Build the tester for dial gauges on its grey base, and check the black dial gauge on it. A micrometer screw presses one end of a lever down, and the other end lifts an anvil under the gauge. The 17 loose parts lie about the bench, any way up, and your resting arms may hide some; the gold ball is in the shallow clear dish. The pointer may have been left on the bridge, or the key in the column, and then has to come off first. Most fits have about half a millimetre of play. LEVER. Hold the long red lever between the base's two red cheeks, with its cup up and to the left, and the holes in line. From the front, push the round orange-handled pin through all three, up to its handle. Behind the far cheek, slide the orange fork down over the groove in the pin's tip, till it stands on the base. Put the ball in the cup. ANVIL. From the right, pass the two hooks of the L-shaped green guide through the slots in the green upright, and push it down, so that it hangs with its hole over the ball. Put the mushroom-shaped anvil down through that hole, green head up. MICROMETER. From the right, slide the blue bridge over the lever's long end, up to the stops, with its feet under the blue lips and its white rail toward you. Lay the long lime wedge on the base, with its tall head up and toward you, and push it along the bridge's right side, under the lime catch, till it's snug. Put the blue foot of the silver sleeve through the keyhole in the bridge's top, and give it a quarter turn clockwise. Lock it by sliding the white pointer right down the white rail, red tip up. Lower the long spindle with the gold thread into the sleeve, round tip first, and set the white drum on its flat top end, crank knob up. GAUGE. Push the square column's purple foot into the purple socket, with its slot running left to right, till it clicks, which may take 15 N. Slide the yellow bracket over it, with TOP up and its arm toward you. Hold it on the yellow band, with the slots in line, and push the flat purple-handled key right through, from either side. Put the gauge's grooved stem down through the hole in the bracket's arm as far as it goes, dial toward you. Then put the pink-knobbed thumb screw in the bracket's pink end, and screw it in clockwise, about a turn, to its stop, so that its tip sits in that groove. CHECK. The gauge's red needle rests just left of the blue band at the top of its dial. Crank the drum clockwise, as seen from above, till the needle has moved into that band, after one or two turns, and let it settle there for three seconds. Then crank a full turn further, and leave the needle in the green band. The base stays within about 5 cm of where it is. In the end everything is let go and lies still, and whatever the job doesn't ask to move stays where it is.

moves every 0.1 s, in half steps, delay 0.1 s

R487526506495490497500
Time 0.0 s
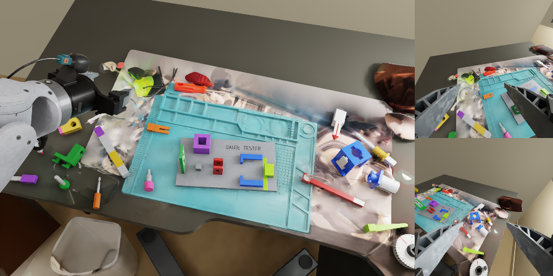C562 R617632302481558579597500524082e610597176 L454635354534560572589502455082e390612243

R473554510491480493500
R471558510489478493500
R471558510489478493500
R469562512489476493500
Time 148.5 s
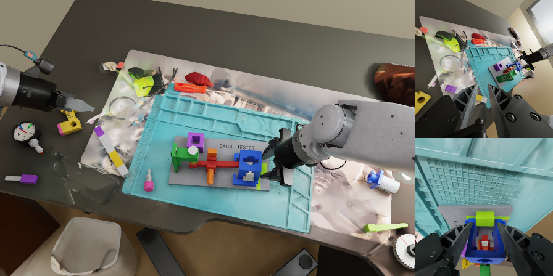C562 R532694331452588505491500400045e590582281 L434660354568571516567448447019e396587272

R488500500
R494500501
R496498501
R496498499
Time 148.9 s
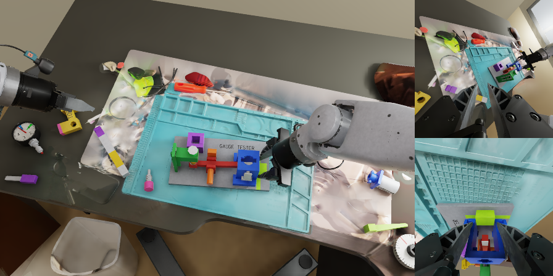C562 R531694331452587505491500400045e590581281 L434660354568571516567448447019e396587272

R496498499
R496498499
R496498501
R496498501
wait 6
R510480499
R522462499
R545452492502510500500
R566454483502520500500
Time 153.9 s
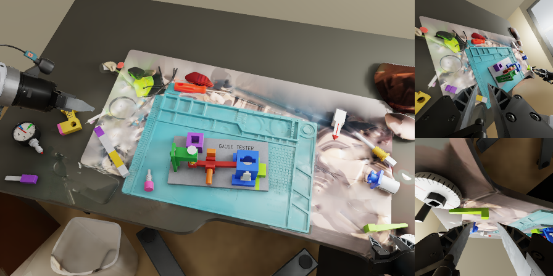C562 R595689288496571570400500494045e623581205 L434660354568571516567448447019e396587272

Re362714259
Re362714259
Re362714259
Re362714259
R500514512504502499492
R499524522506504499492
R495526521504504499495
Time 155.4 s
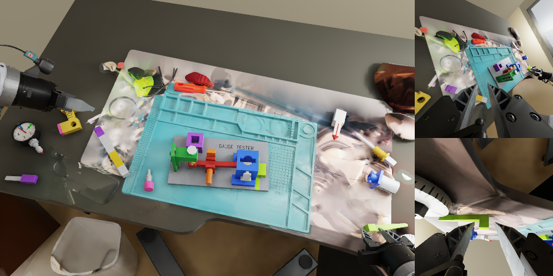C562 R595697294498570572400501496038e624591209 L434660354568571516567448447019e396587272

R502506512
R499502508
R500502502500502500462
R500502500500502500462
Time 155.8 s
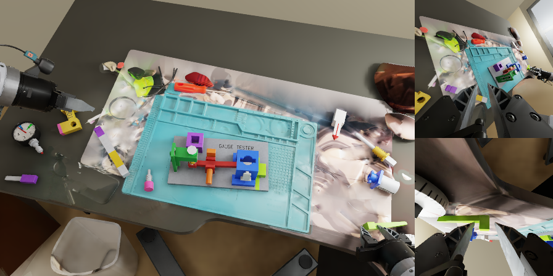C562 R595697296499569572400501497024e625592210 L434660354568571516567448447019e396587272

R500502500500500500476
R500502498498500500483
R500502498498500500483
R500502498500500500483
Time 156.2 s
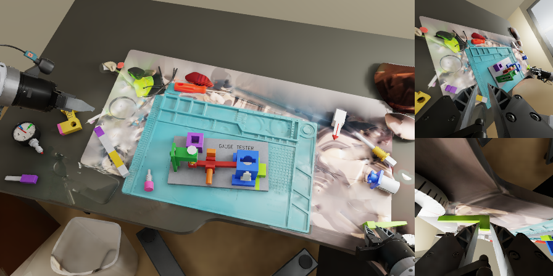C562 R595697296498569572400501497018e625592210 L434660354568571516567448447019e396587272

hold
hold
hold
hold
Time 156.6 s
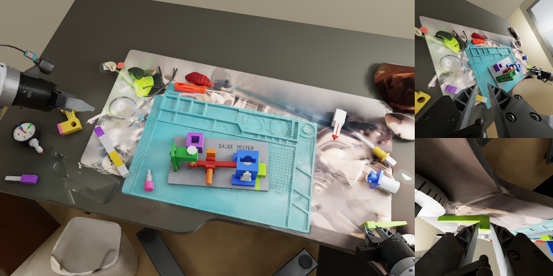C562 R595697296498569573400501497018e624591209 L434660354568571516567448447019e396587272

R494474499498496500490
R486448500498492500490
R467448511504478499490
R450468515504466499490
R441484514502462498490
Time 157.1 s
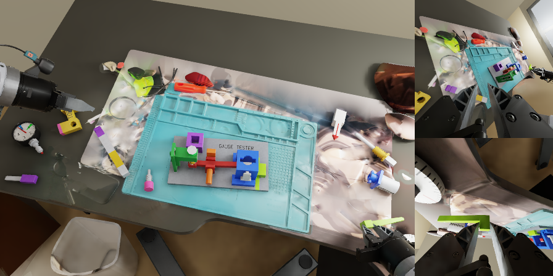C562 R588692295487571570402501481018e624588208 L434660354568571516567448447019e396587272

R440484516504462497490
R438486517504462499490
R438488517502462500490
R440488516502464500490
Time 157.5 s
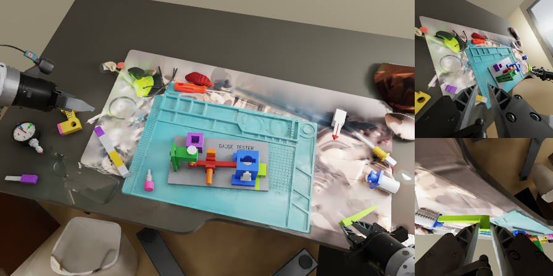C562 R575690296469571563411502455018e624590209 L434660354568571516567448447019e396587272

R438486519504462499490
R438486519504462499490
R440486518504462499490
R438486519502462502490
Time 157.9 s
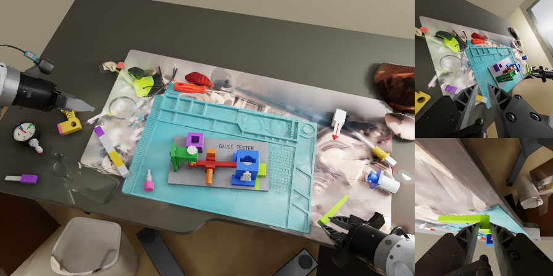C562 R562690297453572552427502432018e625595212 L434660354568571516567448447019e396587272

R438486519502462502490
R436486519504462499490e492560515
R436486519504462499490e488568516
R430494508500460502490e485572524
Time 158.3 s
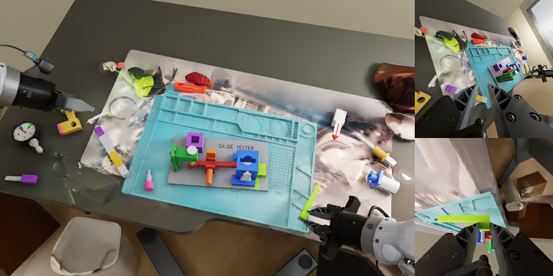C562 R551688299442572537449503414018e624603217 L434660354568571516567448447019e396587272

R428494508501462504490
R437490515502466502490
R448486519504470501490
R456488516504476501490
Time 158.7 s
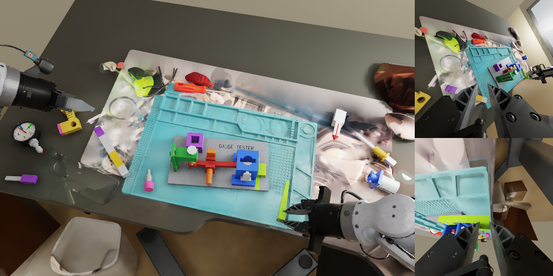C562 R539688299434572520472501404018e621614223 L434660354568571516567448447019e396587272

R476490513504488501490
R481498511502490500490
R483504508502488500490
R479502509502488502490
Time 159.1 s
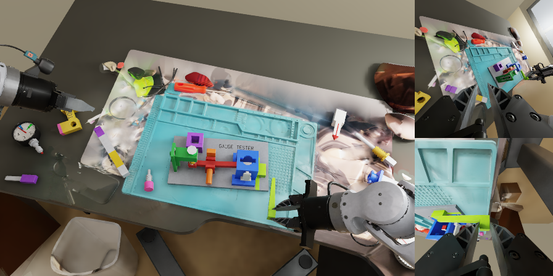C562 R534688300432572514481501402018e619618228 L434660354568571516567448447019e396587272

R483502508502490500490
R487502508502494500490
R489500508502494502490
R491500505502494500490
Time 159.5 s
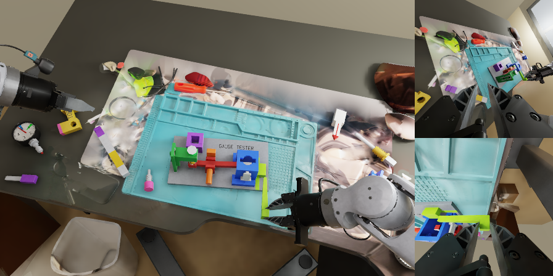C562 R532689301431572510486501401018e617621231 L434660354568571516567448447019e396587272

R491500507502494500490
R489500508502494500490
R495498507
R497496506
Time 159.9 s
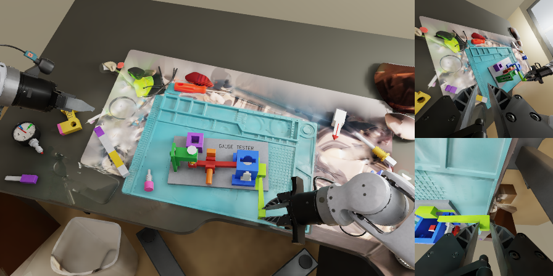C562 R530690301431572508489501401018e616622233 L434660354568571516567448447019e396587272

R501496504
R501496504
R501496504
R501496504
R501496504
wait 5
R500502500499498504490
R500506502497496508490
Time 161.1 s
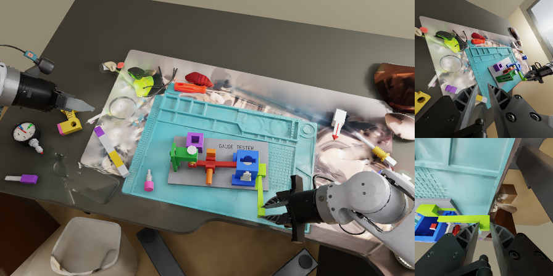C562 R530689301431572508491502400018e616622233 L434660354568571516567448447019e396587272

R503512504497500506490
R500512502
R498512498
R498512498
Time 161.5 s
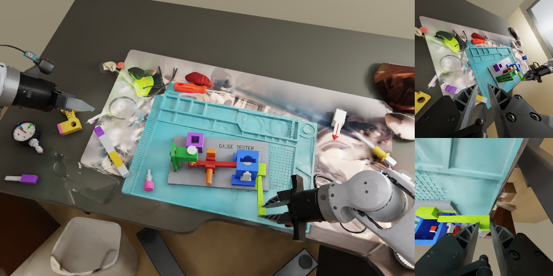C562 R530691302429570507490501400018e615623234 L434660354568571516567448447019e396587272

R498514498
R498514498
R497514496
R499512496
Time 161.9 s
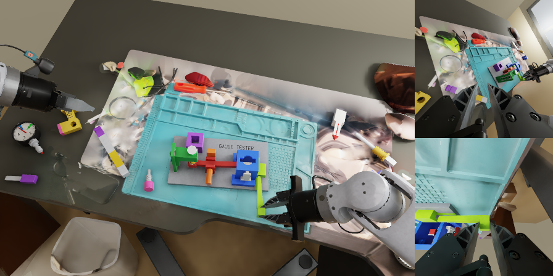C562 R530693303429570507490501400018e615624234 L434660354568571516567448447019e396587272

R500508498
R500506498
R497504496
R497504496
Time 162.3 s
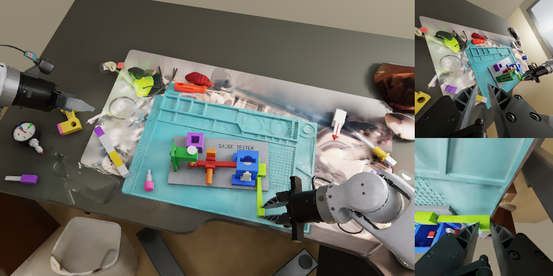C562 R530694303429570507490501400018e615624234 L434660354568571516567448447019e396587272

R497504496e503494506
R497504496e503494506
hold
hold
hold
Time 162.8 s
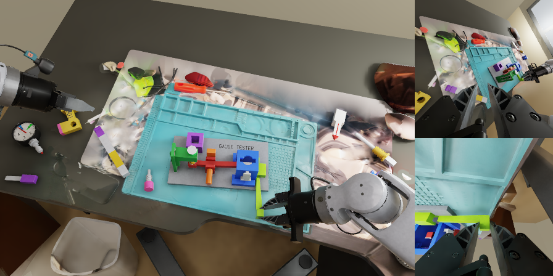C562 R530694302428570507491500400018e615624235 L434660354568571516567448447019e396587272

hold
R500500502
R501500504498498498490
R501502508
R500502512
R499502510
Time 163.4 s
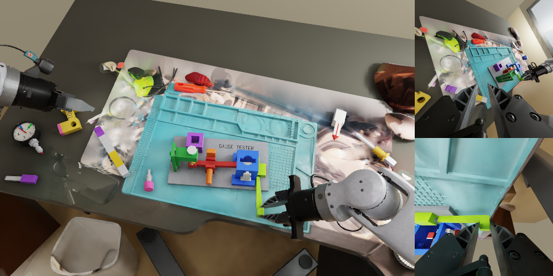C562 R530694304429570506491499400018e614624236 L434660354568571516567448447019e396587272

R499502508
R499502508
R499502510
R501502510
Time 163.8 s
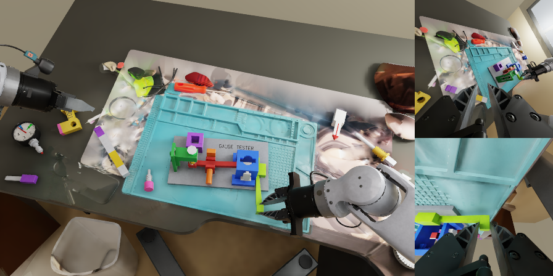C562 R530694306429570506491499400018e614625237 L434660354568571516567448447019e396587272

R501502508
R501502508
R501502510
R500502512
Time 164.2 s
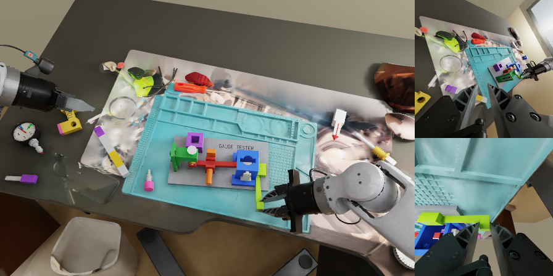C562 R530694307429570506491499400018e613625238 L434660354568571516567448447019e396587272

R499502510
R501500508
R501500510
R502502512
